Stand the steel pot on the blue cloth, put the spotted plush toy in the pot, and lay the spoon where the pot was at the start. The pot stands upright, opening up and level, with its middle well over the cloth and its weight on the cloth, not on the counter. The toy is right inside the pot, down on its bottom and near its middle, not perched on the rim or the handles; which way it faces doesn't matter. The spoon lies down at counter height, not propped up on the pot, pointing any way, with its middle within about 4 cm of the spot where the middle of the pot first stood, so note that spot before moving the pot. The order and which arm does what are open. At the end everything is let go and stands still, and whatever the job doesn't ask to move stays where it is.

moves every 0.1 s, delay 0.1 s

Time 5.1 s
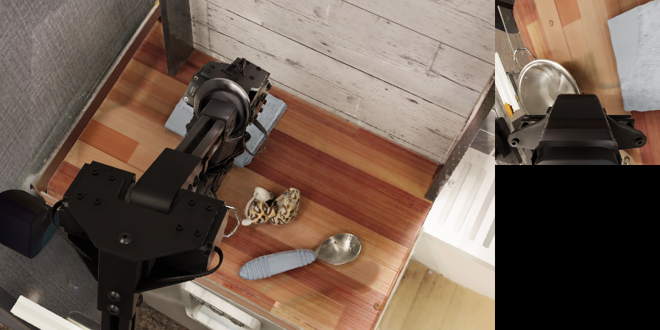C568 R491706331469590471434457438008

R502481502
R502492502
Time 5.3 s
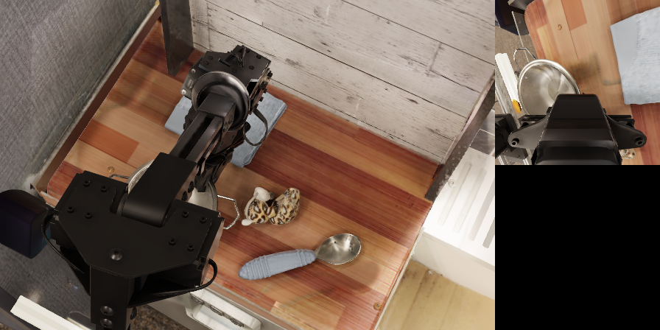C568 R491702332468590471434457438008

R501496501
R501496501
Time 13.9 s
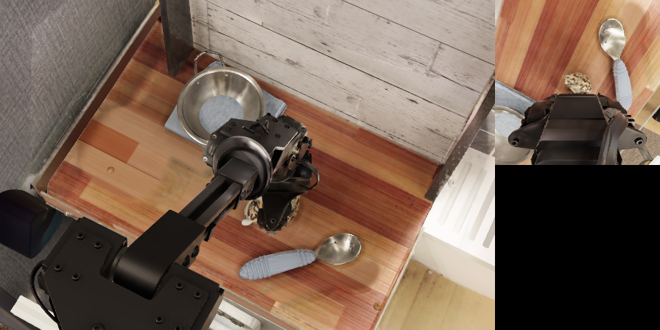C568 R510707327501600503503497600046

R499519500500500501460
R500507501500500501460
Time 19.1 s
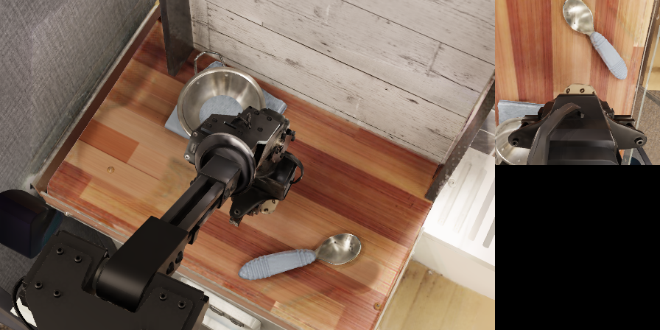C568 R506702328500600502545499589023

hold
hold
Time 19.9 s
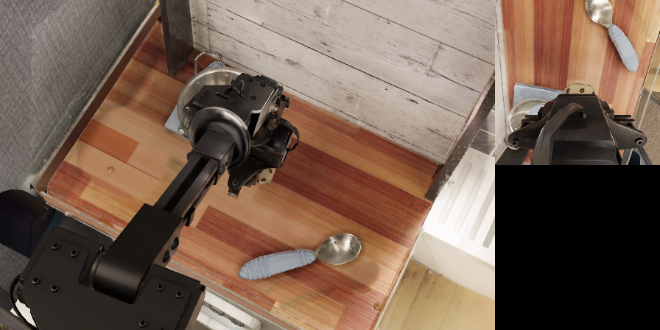C568 R504697335500600503535497594023

R489501524499486500490
R487501529499482500490
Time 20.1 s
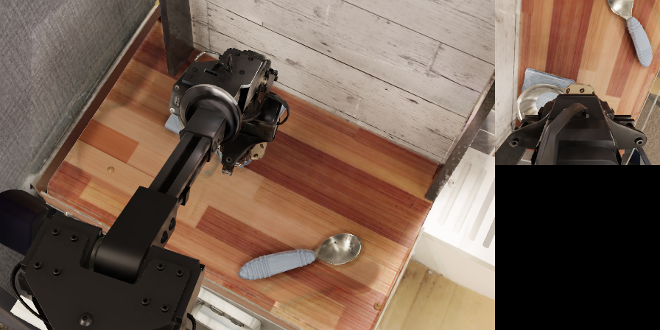C568 R502696340500600503527497596023

R485507534500481500490
R486513531499483500490
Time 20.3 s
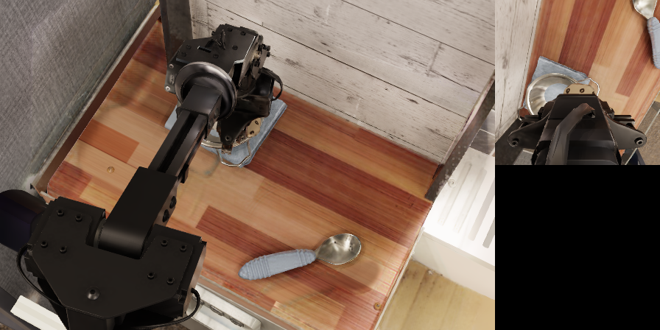C568 R500695347500600504515496599023

R490513518498489500490
R494517506498495500490
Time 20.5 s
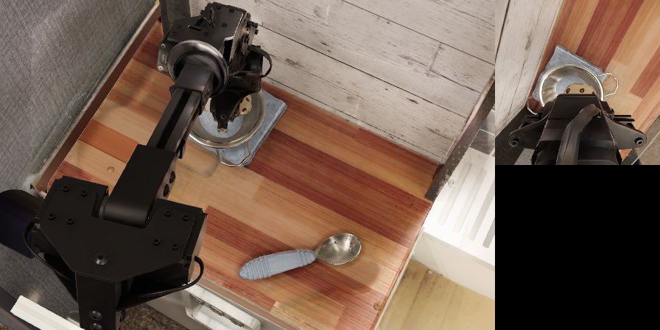C568 R498697352499600504505496600023

R497520502499497500490
R498521500
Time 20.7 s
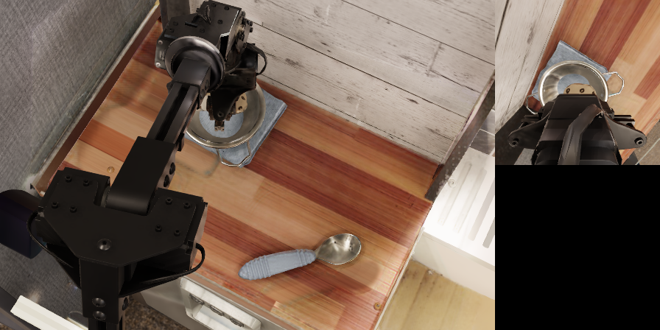C568 R497700353499600502503498600023

R498519500
R498513500
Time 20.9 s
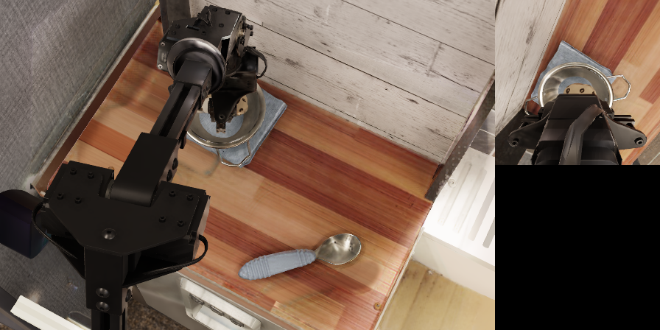C568 R497703354500600503502497600023

R498512499
R498512499
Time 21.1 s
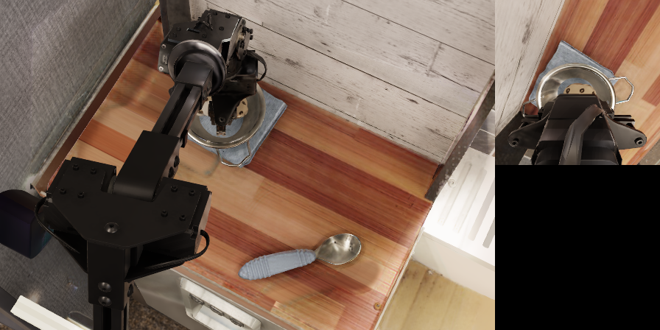C568 R497705354500600503502497600023

R498512498
R498513498
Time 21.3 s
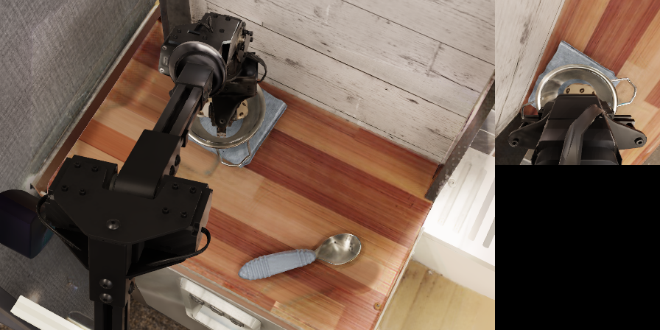C568 R497706354500600503502497600023

R498512499
R498512498
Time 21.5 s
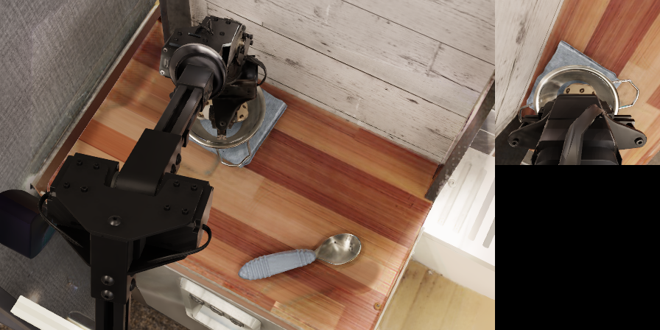C568 R498707354500600503502497600023

R498508498500498500522
R498505498499498500522
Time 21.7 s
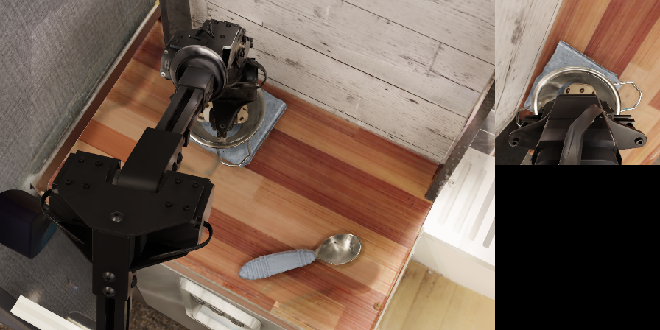C568 R498709354500600503502497600024

R498505499499499500517
R498504499
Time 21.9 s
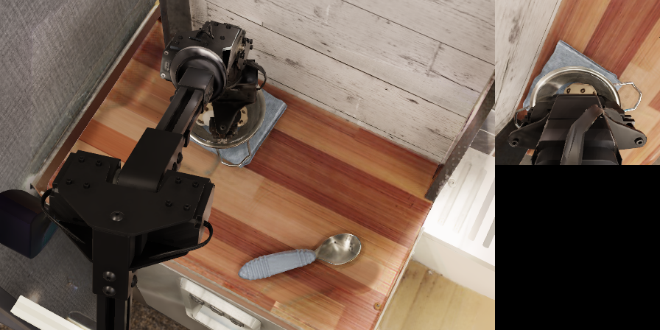C568 R497709354500600502501498600042

R498504499
R498504499
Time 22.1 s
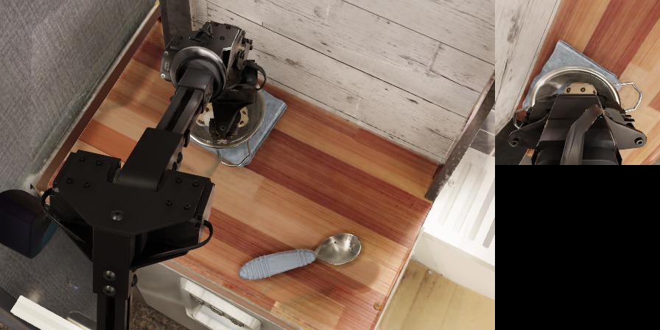C568 R497709354500600502501498600043

R498503499
R499502499
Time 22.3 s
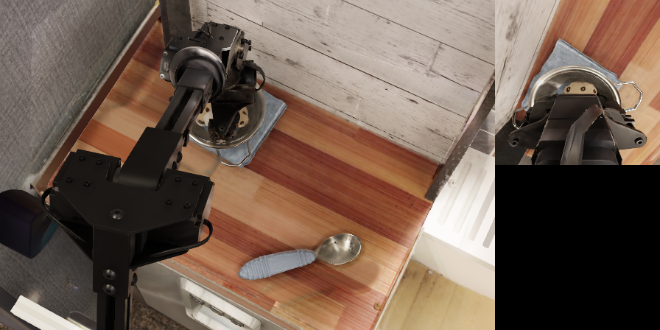C568 R497710354500600502501498600043

hold
hold
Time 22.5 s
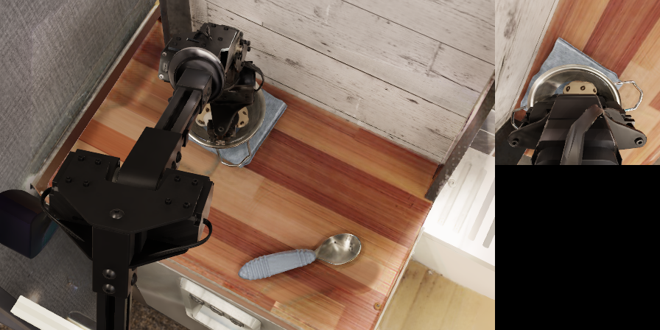C568 R497710354500600502501498600043

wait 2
R501484502
R501468504
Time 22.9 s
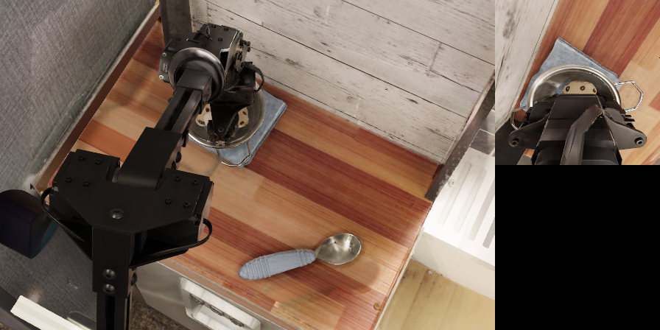C568 R497710354500600501501499600043

R506462490500498500500
R513457479503497499500
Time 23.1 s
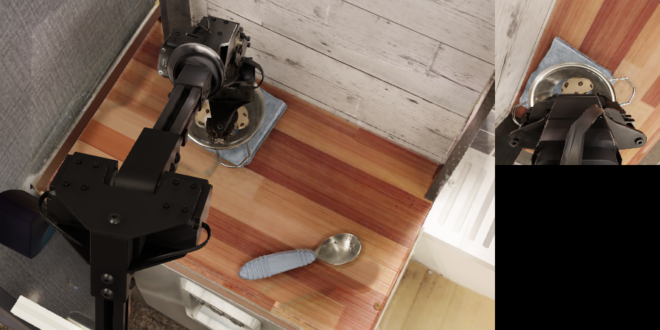C568 R497705353499600500499500600043

R517474470502497499500
R519493465500497500500
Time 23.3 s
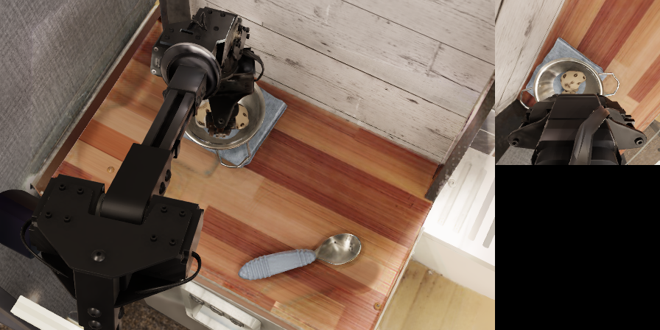C568 R497698349500600502493498600043

R521500463500498500500
R515499478
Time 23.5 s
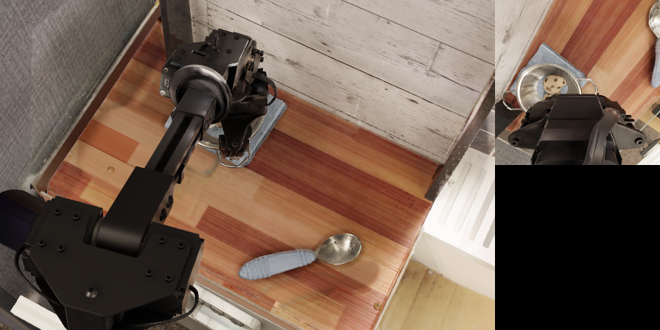C568 R500698342500600501489499599043

R514498478501500500500
R515500472501497500500
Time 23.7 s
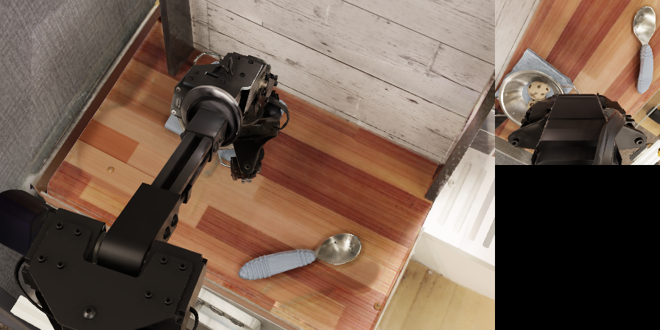C568 R503698337500600501488499599043

R518501465500498500500
R514499477
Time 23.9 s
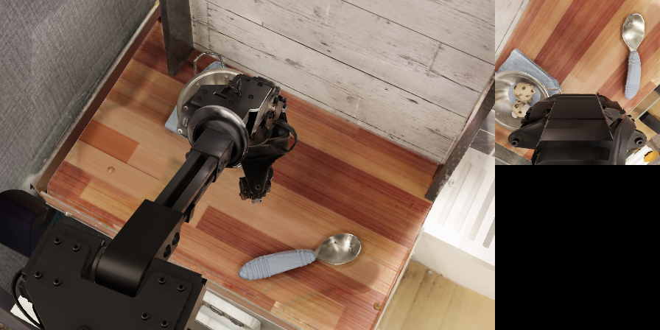C568 R505699331500600500483500599043

R513500477501500500500
R514502474501497500500
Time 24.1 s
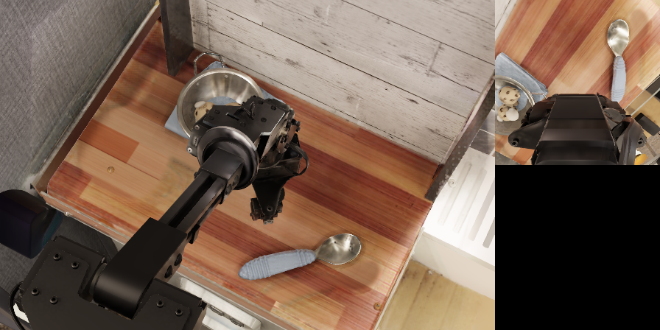C568 R507699327500600500482499598043

R514502473
R513501479501501500500
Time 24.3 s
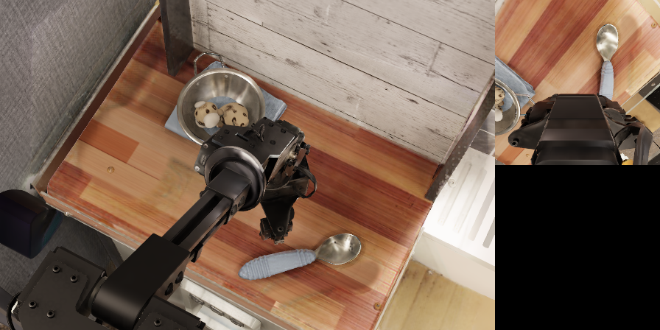C568 R510700322500600500478500598043

R509500485
R507503489501501500500
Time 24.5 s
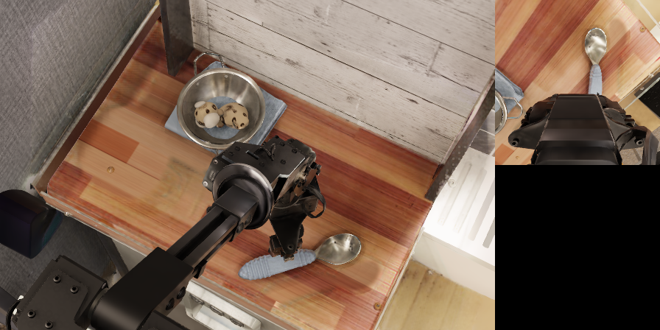C568 R511701318500600500477500597043

R506504491
R505505491
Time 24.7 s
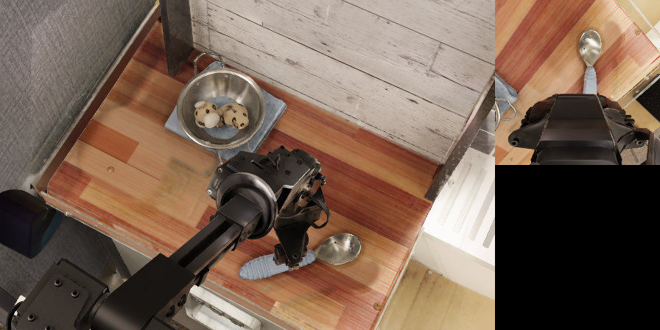C568 R512701316500600501476499597043

R504504492501501500500
R503504493
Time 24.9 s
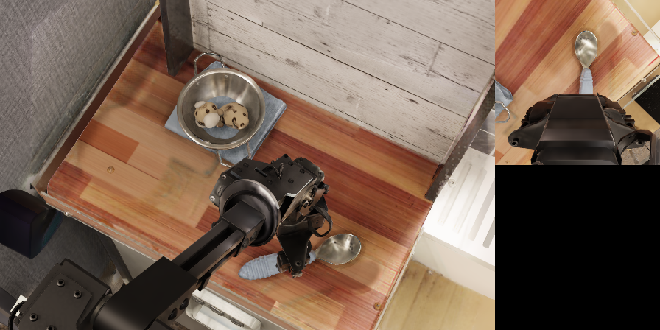C568 R513703315501600501475499597043

R504504493
R504504493500501501500
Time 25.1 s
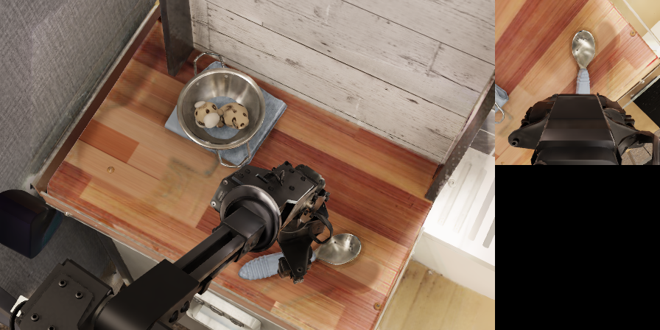C568 R513703314501600501474499597043

R504503494
R503501497
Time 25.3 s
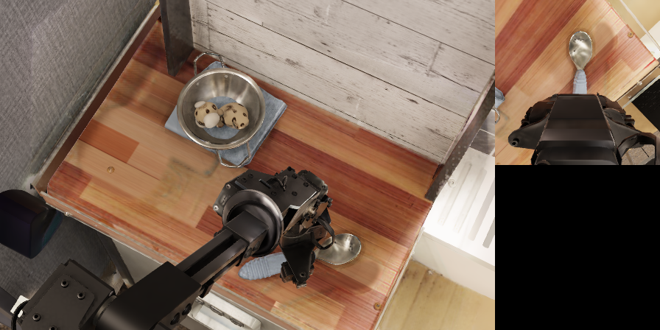C568 R514704313501600501473499596043

R502500498
R502500498
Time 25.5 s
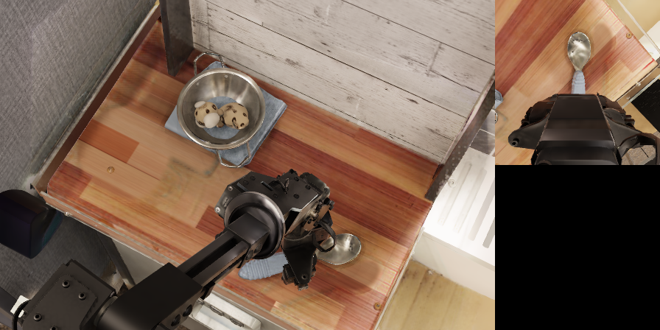C568 R514704312501600501473499596043

R502499499
R502499499
R502499499
hold
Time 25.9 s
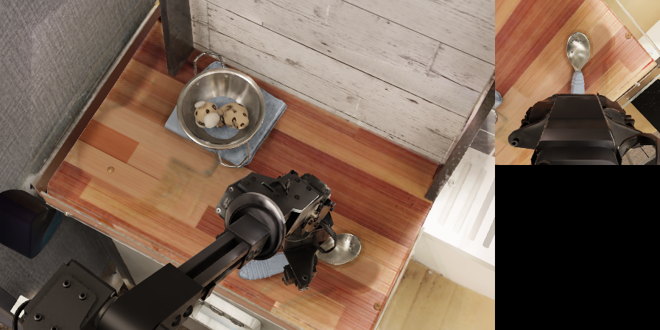C568 R514704312501600501474499597043

hold
hold
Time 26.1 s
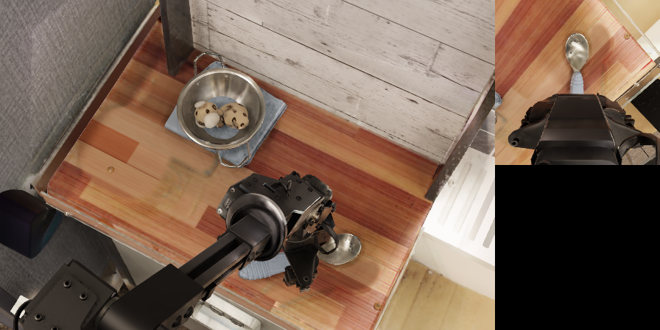C568 R515704312501600501474499597043

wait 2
R499510500
R499519500
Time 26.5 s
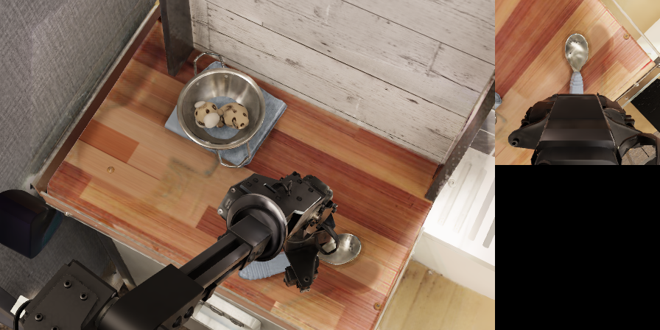C568 R515704312502600502474499597043

R498524498
R497524498
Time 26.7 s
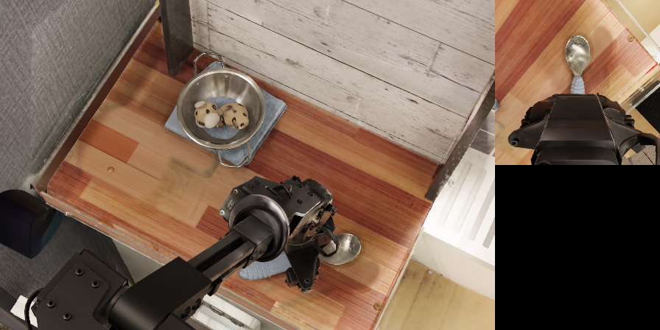C568 R515708312502600502474498597043

R497515499500500501460
R497506499499500501460
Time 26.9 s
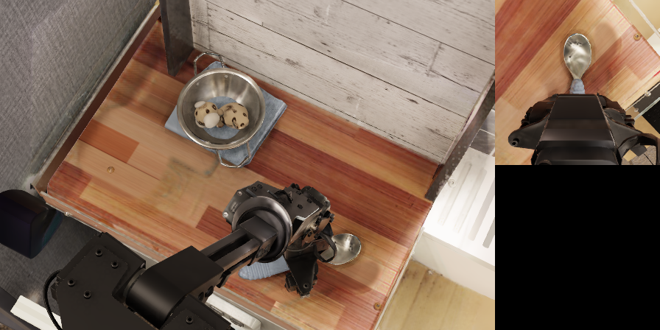C568 R515712312502600502474499597036

R499501500500501500472
R499501500500501500480
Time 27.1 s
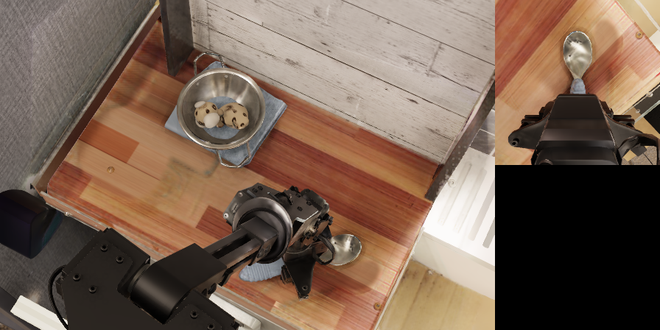C568 R515713312502600502474499597021

R499501500500500500480
R499501500500500500480
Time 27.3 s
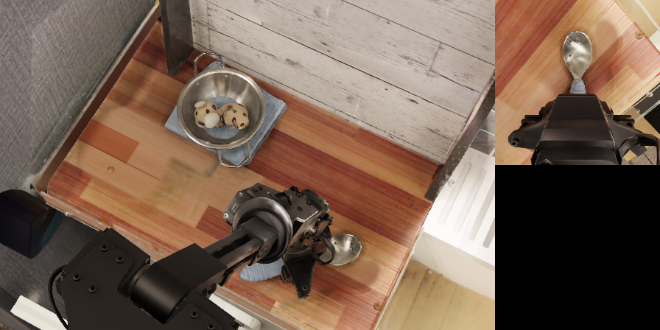C568 R515713312502600502474499597021

R500488501
R501476503
R502471503
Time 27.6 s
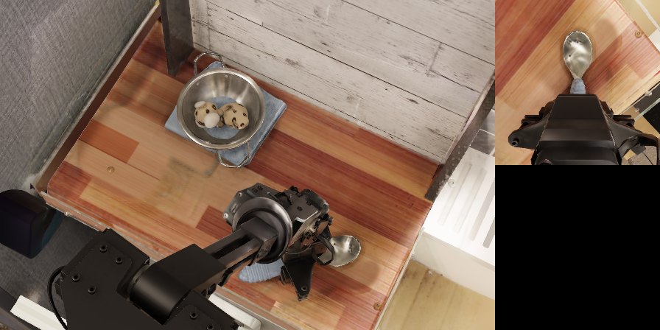C568 R514712311501600500474500597021

R503470504
R502481503
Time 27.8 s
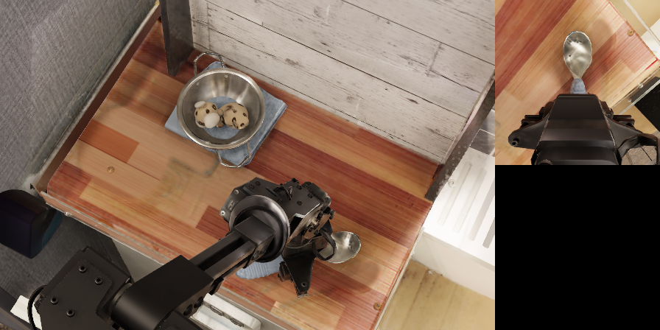C568 R514706311500600500474500597021

R502491503
R501496502
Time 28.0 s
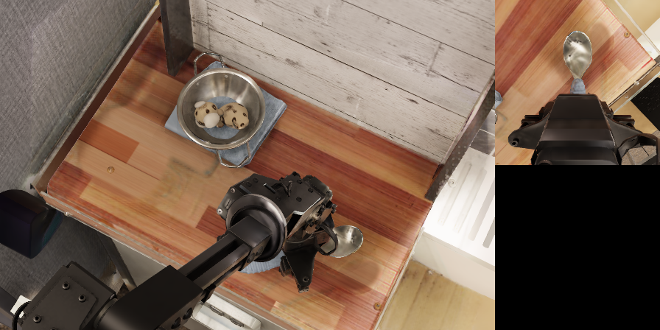C568 R514704312500600501475499597021

R501497502
R501497502
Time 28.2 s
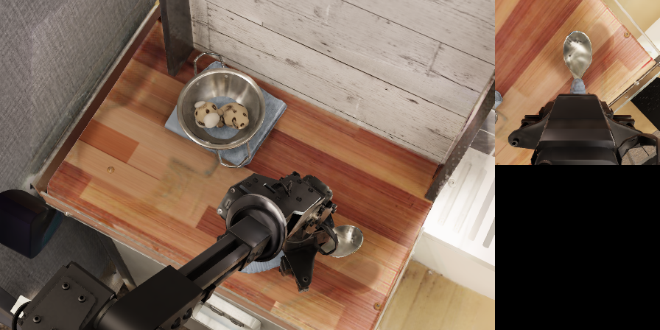C568 R514704312500600501475499597021

R501497501
hold
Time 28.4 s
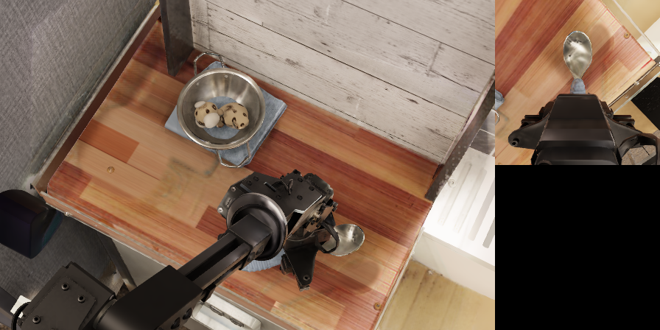C568 R515703312500600502475499597021

hold
hold
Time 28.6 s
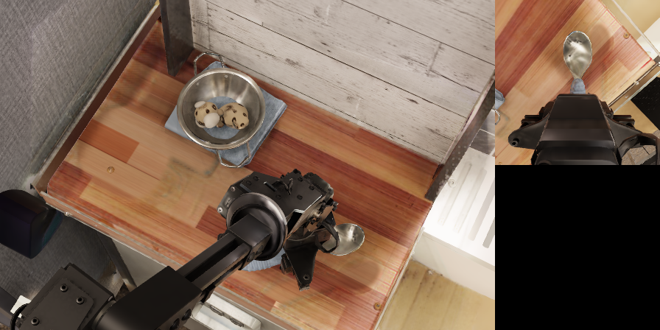C568 R515703312500600502475499597021

hold
R488502504500506500490
R475503509500511500490
R467503513500512500490
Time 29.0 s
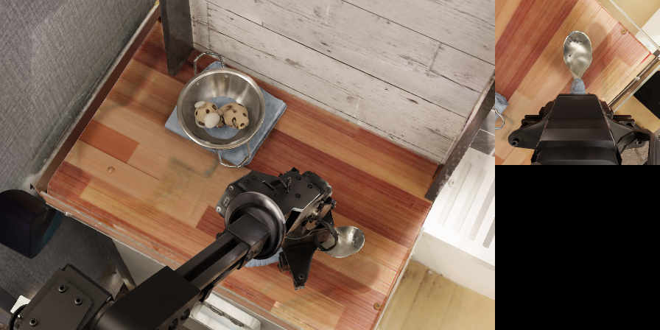C568 R513703313500600502485498599021

R463503515500513500490
R474502511500507500490
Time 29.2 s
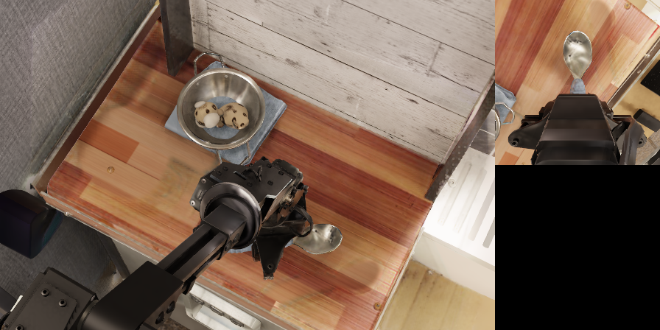C568 R507703316500600501497499600021

R474503511500506500490
R469504514501513500490
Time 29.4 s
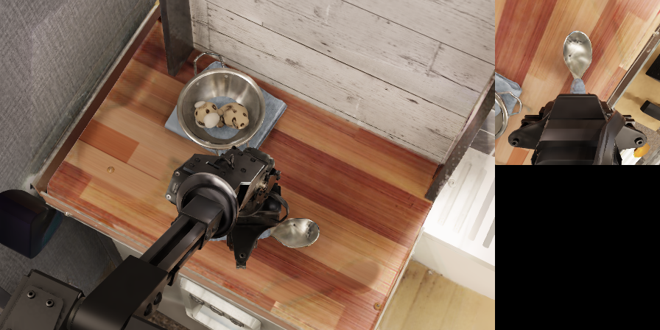C568 R502703318500600501504499600021

R475504511501507500490
R474503511500507500490
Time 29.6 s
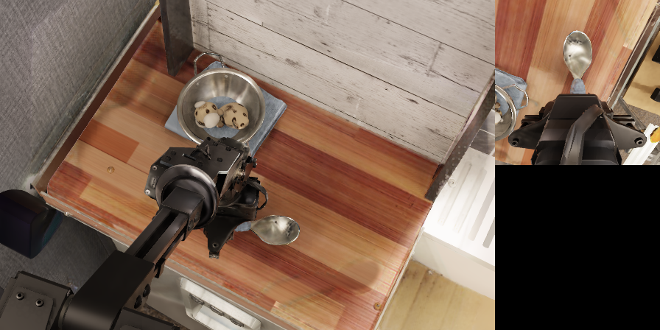C568 R496703321500600502514498599021

R469503512500513500490
R474502511500507500490
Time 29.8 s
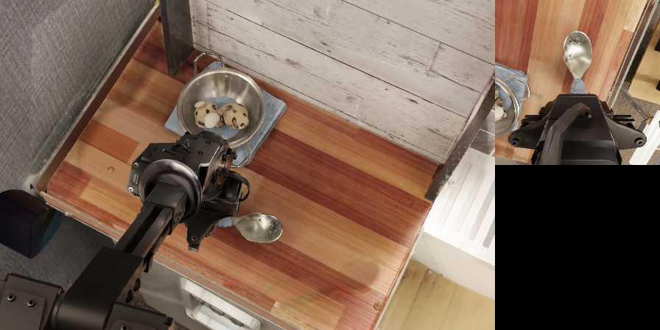C568 R492703323500600502525498597021

R479508509500504500490
R483512509500506500490
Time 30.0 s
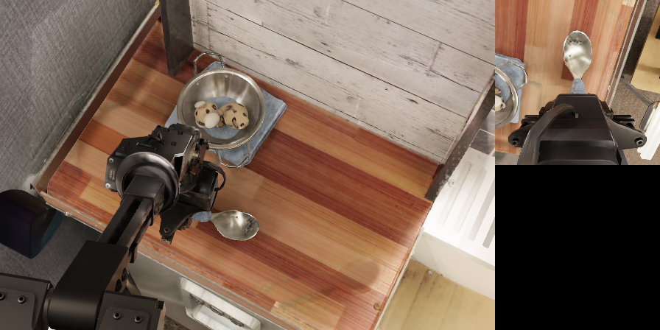C568 R487704324500600501530499595021

R483514508500505500490
R486512507501504500490
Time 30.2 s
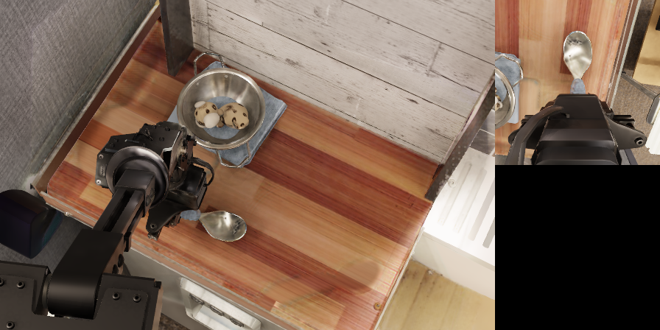C568 R484706326500600500536500593021

R491507504
R495507502
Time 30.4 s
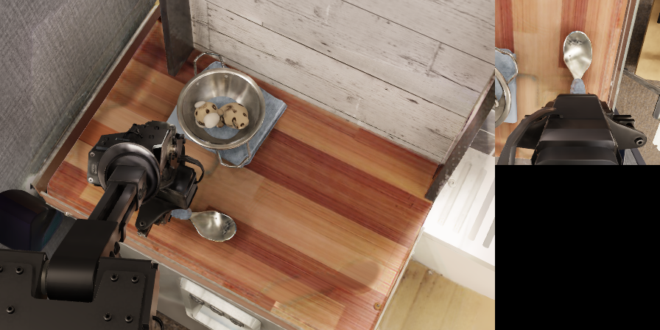C568 R482708327500600500538500592021

R497508501
R498510499
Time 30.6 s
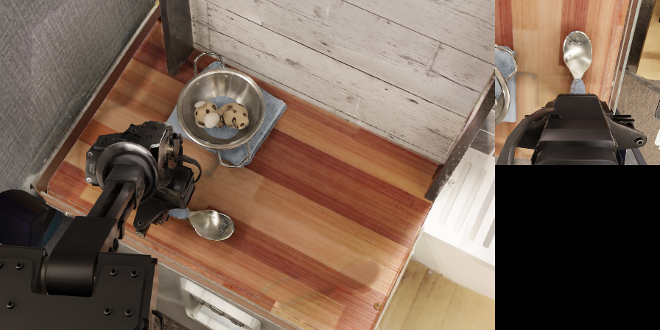C568 R482709327500600501538499593021

R498510498
R497510498
